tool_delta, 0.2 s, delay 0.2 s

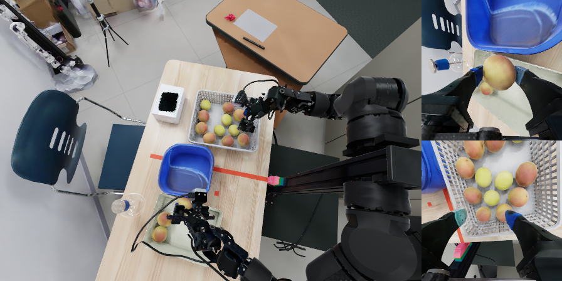R 128 716 306, -40 92 -1, 40 18 90, 69. L -95 724 -18, -45 80 41, 86 51 -5, 52. Camera 850, 0 95 30, 100 0 0

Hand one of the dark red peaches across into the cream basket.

R493562516473499508499 L473478523507481512466
